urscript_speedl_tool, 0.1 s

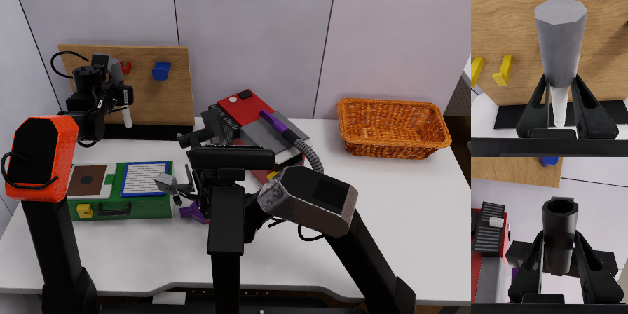R -90 652 703, -30 -17 94, -12 -97 -21, 29. L -311 642 905, 6 22 97, 100 7 -7, 20. Camera 859, 0 71 70, 100 0 0

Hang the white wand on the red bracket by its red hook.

speedl(in_tool([0.000, 0.000, 0.000, 0.00, 0.00, 0.00]), a=5) # right
rq_move(215) # right
speedl(in_tool([0.010, -0.008, 0.053, 0.00, 0.00, 0.00]), a=5) # left
rq_move(255) # left
